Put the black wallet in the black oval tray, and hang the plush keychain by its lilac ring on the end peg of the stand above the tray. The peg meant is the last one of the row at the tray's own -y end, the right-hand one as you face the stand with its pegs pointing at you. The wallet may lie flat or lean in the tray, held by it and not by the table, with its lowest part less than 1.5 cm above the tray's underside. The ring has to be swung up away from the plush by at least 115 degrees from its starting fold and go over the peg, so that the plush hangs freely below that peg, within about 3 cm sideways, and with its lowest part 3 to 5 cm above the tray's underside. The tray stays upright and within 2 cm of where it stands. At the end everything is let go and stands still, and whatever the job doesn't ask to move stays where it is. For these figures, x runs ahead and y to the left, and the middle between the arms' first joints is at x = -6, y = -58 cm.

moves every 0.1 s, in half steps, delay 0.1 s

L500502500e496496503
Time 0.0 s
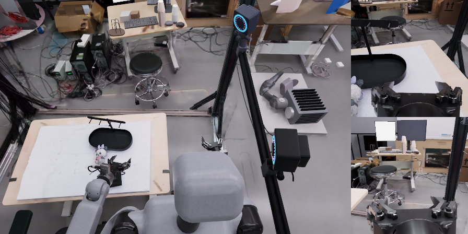C556 R557796418480527594598500521088e583789257 L428797380520557580598496479088e399747230

L495510502498506504500e484484509
L489522503495514509500e467468523
L479534505492518514500e452450533
L473542504490524518500e443434546
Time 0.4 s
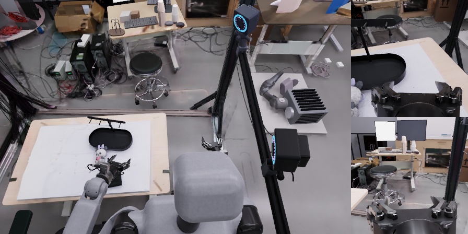C556 R557796418480527594598500521088e583789257 L427799380523559578596499473088e395743234

L465548501489530521500e438418560
L456552501487534525500e436406575
L449552502483538527500e440398588
L441548500481540531500e448392604
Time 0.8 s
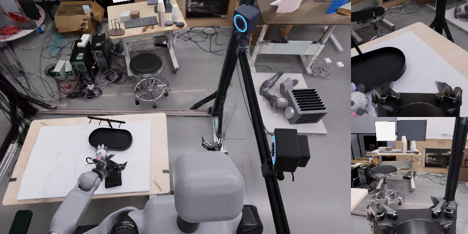C556 R557796418480527594598500521088e583789257 L421807381530568567587510451088e383726247

L435540503482544533500e462386616
L432534504479548534500e476386628
L426524510476548535500e492390637
L430510516476548535500e509394642
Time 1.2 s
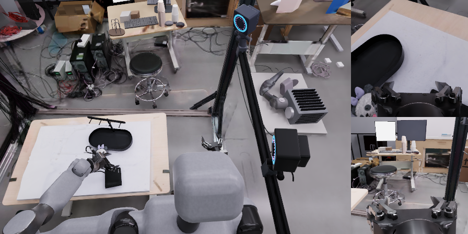C556 R557796418480527594598500521088e583789257 L410814382532583546562518424088e377704270

L425496521475548537500e526402640
L431486526476548535500e541414634
L440478531479546534500e552426626
L446474532479542534500e559440614
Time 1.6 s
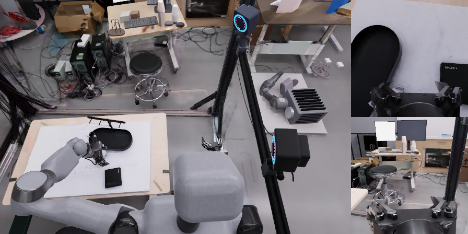C556 R557796418480527594598500521088e583789257 L398813386523595521527514405088e382686298

L457468533478536531500e561452602
L467468535481532526500e558464586
L474470531486526522500e551472569
L480478523490518518500e539480549
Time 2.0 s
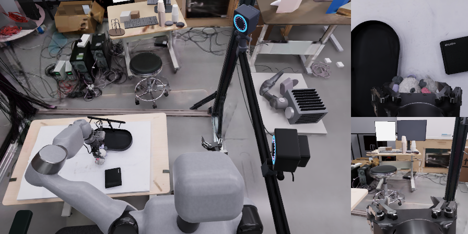C556 R557796418480527594598500521088e583789257 L391807392507600503500503400088e393677317

L488486514494510511500e524490527
L495496504498504504500e509496512
hold
hold
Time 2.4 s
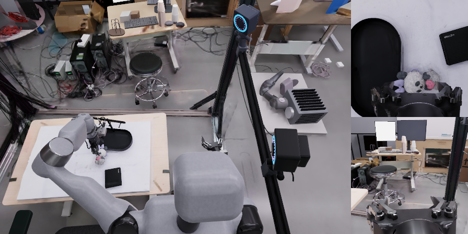C556 R557796418480527594598500521088e583789257 L389804395501600500493500400088e397674322

hold
hold
L510528499500500500493
L516554495500498500493
L516550488497498501486
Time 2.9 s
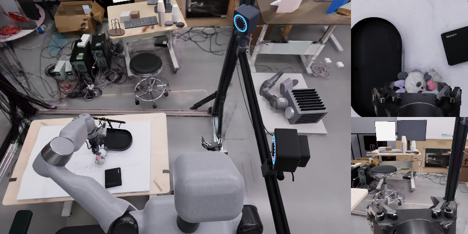C556 R557796418480527594598500521088e583789257 L389806396500600500493501400087e398675323

L511542492497500501486
L510540499498500499486
L506540497498500499486
L503532499500500500486
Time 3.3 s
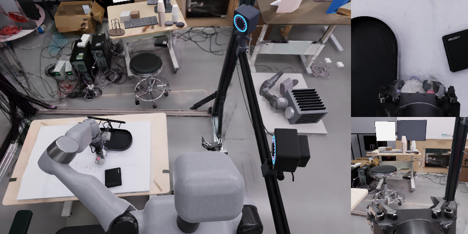C556 R557796418480527594598500521088e583789257 L392816394500600499494499400068e399679327

L501526503500500500486
L499522502500500500486
L499518502500500500486
L500512500500500500486
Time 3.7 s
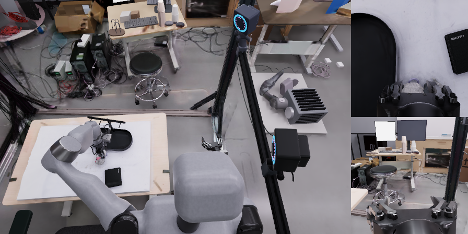C556 R557796418480527594598500521088e583789257 L392821393500600499494499400049e399682329

L499510502500500500490
L499512502500500500495
L499516502
L501510503
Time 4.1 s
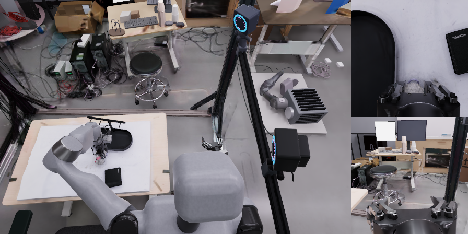C556 R557796418480527594598500521088e583789257 L392824393500600498494498400038e399684330

L501506503
L501504503
L501504503500500500493
L501502503500500500493
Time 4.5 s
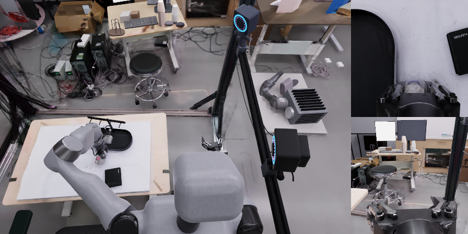C556 R557796418480527594598500521088e583789257 L392825393500600498494498400037e399685330

L501500503503500499486
L500500500501500498486
L499500497500500500486
L497500501500498500486
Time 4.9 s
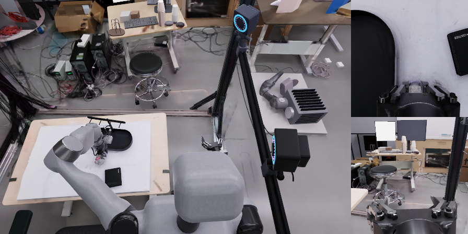C556 R557796418480527594598500521088e583789257 L392825394501600499494499400024e399685330

L500500500500500500493
L500500500500500500493
L500500500500500500493
hold
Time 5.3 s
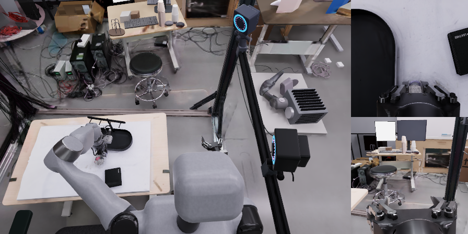C556 R557796418480527594598500521088e583789257 L392825394500600499494499400023e399685330

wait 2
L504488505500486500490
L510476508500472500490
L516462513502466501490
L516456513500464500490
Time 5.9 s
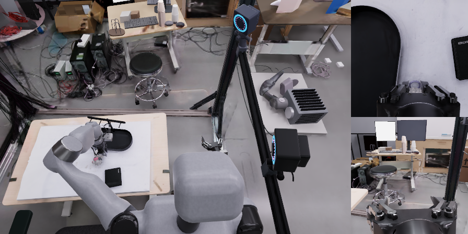C556 R557796418480527594598500521088e583789257 L392822394500600499508499400023e399684330

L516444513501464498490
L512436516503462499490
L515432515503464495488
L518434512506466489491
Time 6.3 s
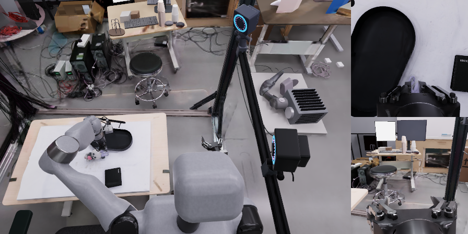C556 R557796418480527594598500521088e583789257 L395811397501600499535499406013e398679326

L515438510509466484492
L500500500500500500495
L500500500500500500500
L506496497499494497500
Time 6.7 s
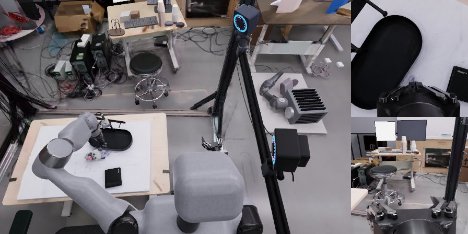C556 R557796418480527594598500521088e583789257 L397804398506600502547499412000e396676322

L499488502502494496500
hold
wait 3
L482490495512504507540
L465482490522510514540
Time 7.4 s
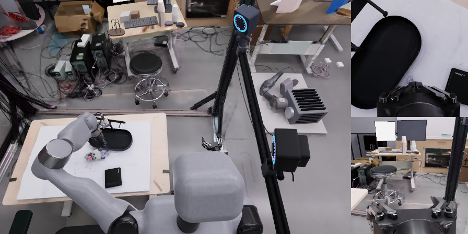C556 R557796418480527594598500521088e583789257 L396803398506600504548501413004e395676319

L462482477525510516540
L467482477526512514540
L468482476525512513532
L466482479525510513520
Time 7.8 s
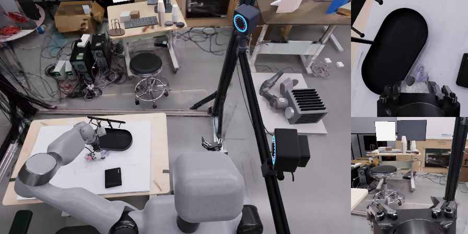C556 R557796418480527594598500521088e583789257 L387799396495597523540523411057e388674304

L466488479526510514508
L466494475526510514500
L481520472518508510500e483520443
L493534476511506506500e490516472
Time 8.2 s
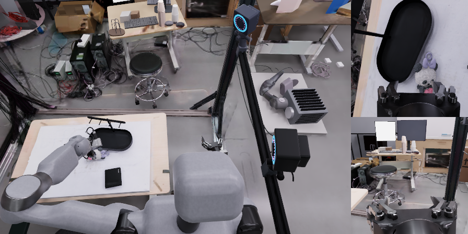C556 R557796418480527594598500521088e583789257 L380797392487590541530543415071e382677287

L495536477507504504500
L496526482
L502522488
L503518495
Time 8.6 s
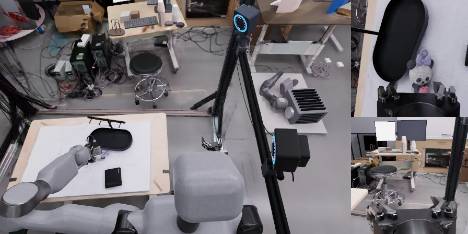C556 R557796418480527594598500521088e583789257 L378802389486588546528548417071e380680283

L504522493
L501518494
L501516494
L501516494
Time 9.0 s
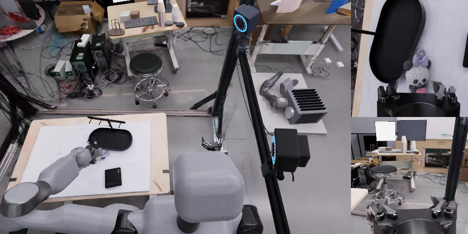C556 R557796418480527594598500521088e583789257 L379806388487588546528548416071e380682284

L501516494e501498510
L500512496e503496511
L499506497
hold
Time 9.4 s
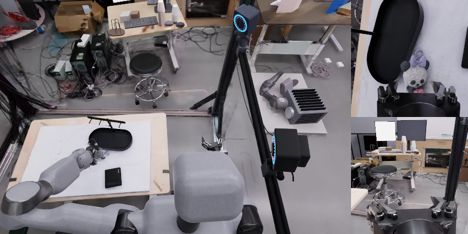C556 R557796418480527594598500521088e583789257 L379808387487588546528548417071e380682285

hold
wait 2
L494520511501506503500
L491538520501508503500
L490540515499506502500
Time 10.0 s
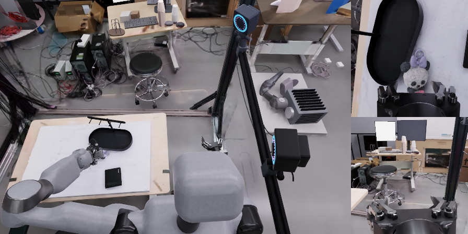C556 R557796418480527594598500521088e583789257 L379810389487587547525548416071e380683287

L492532514
L493528512
L494524511
L496520507
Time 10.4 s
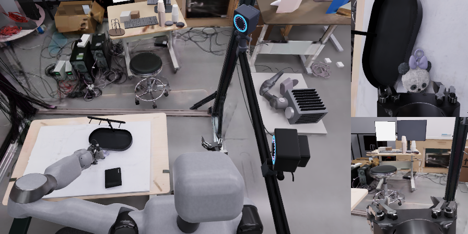C556 R557796418480527594598500521088e583789257 L378816392488588547523548416071e380685293

L497514505
L497512505
L498512508
L498514508
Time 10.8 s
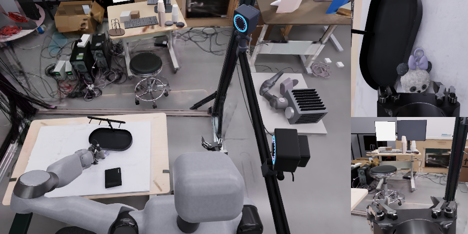C556 R557796418480527594598500521088e583789257 L377819393488588547523548416071e381686297

L499514506
L498510504
L499504502498502499494
L500502500500502500494
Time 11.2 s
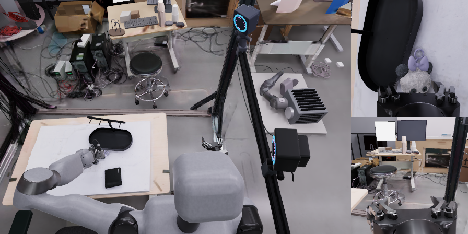C556 R557796418480527594598500521088e583789257 L377821394488588546523548415071e382687299

L498500499500500500488
L499502497500500500488
L499502497500500500488
L499502497500500500488
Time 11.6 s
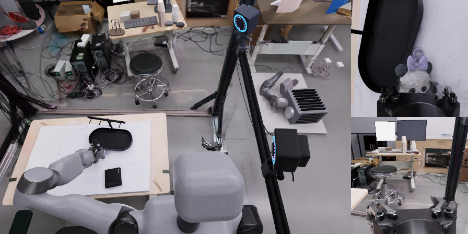C556 R557796418480527594598500521088e583789257 L377821394488588547523548415058e382687300

L499502497500500500488
L501502498500500500488
L501500498500500500488
L501500498500500500494
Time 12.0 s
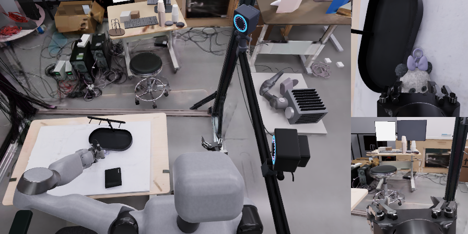C556 R557796418480527594598500521088e583789257 L377821394488588547523548415050e382687299

L498500499500500500494
L499500502500500500494
L499500502500500500504
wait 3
L500470500498496499500
L500442500498494499500
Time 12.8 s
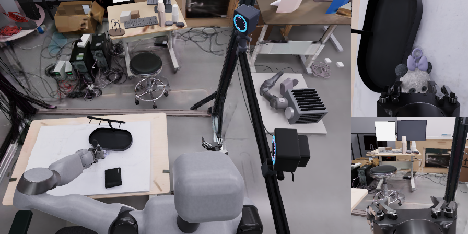C556 R557796418480527594598500521088e583789257 L377821394488588546523547415050e381687299

L503440504499482493500
L504458497496470486500
L505472496494466485500
L504476500496466486500
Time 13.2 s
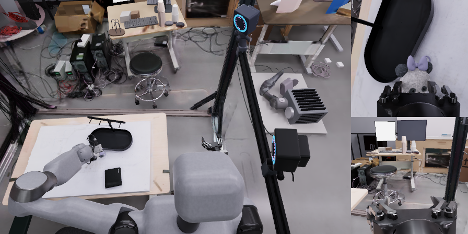C556 R557796418480527594598500521088e583789257 L376813392486590541536543418050e381684294

L503482499496466486500
L501484498496464486500
L499484497496464486500e508484514
L500484496494466485500e512476520
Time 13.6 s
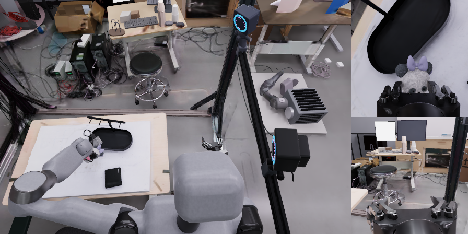C556 R557796418480527594598500521088e583789257 L377809391486593533564534431050e381684294

L495482497495466488500
L495484497495466488500
L498486499500466484500e506486506
L498488499505466482500e505484496
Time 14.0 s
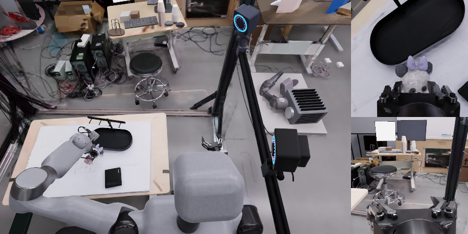C556 R557796418480527594598500521088e583789257 L378807389489596526583523449050e382682295

L491490495511470483500
L497494494515472481500
L501500489516472479500e484518446
L503496495519474478500e489514449
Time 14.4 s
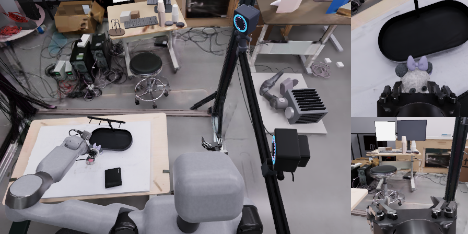C556 R557796418480527594598500521088e583789257 L377805389496594533594514470050e380684289

L499496493518474480500
L500498491518472480500
L506496494519472478500e492526443
L508494498520472477500e502492467
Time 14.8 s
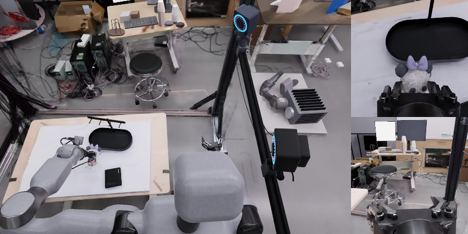C556 R557796418480527594598500521088e583789257 L377805387502589545600503490050e377690277

L499496490516474479500
L499498490516474479500
L500506491501482478500
L501516489487490474500
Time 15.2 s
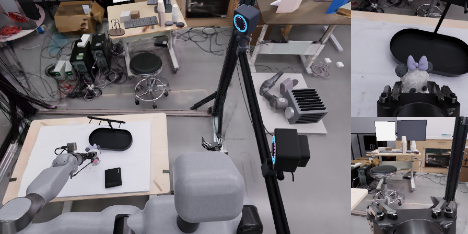C556 R557796418480527594598500521088e583789257 L378805386507583555599486509050e378688273

L497512505481496472500e489568508
L494514506476502473500e499510565
L493516505471504473500
L495526502469506474500e533436664
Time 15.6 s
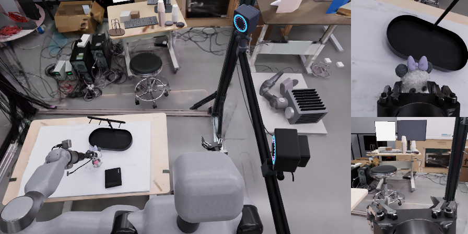C556 R557796418480527594598500521088e583789257 L379807385524587543594468513050e377693279

L489532499469506478500
L482534490468506480500
L484534496472504480500
L481538497472504485500e583552669
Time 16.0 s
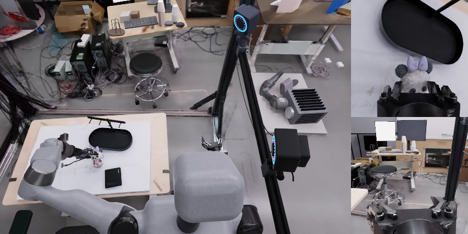C556 R557796418480527594598500521088e583789257 L381811386544587523586452517050e385688309

L477542488481504494500e563552614
L477538488490504506500
L488526489
L498514499498500499500
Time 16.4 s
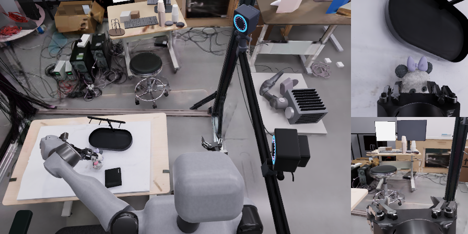C556 R557796418480527594598500521088e583789257 L379817385549586513584450521050e395695329

L499512502e518518526
L499514502e521516528
L495520493
L496516495
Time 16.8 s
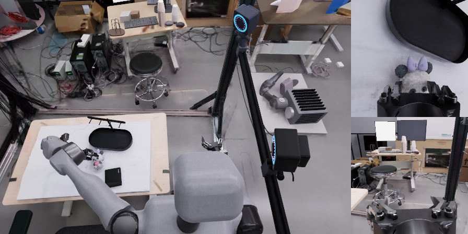C556 R557796418480527594598500521088e583789257 L379820385549586513583449521050e398698332

L500508500
hold
hold
hold
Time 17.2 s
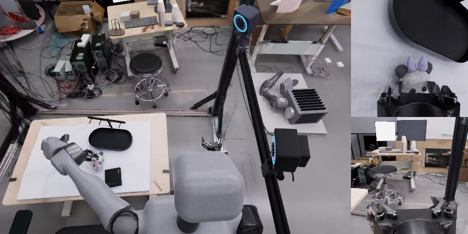C556 R557796418480527594598500521088e583789257 L378821385549586513584449521050e398699333

L502502501500502500523
L502502501500502500523
L500500500500500500517
hold
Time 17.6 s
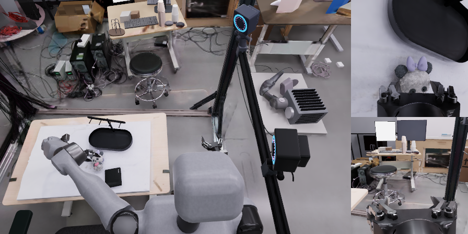C556 R557796418480527594598500521088e583789257 L379822385549586512584449520069e398700333

L490480497
L482460495
L472444494e504470500
L468438492e506470501
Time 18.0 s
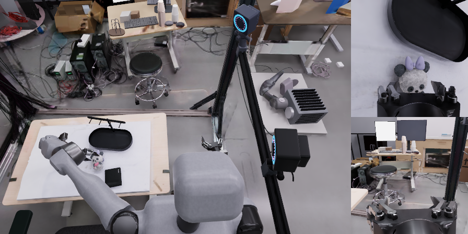C556 R557796418480527594598500521088e583789257 L377816385550586513583449520071e398697332

L474448490502512505516
L481454494504524509516
L497472501506530510512
L504486505508534511500
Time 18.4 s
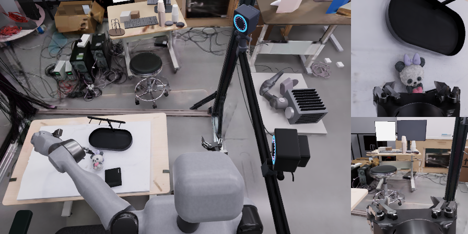C556 R557796418480527594598500521088e583789257 L373807383547588509587452510085e400692333

L509496500506534510500
L509498500506534510500
L509498500506534510500
L511498501506534510500
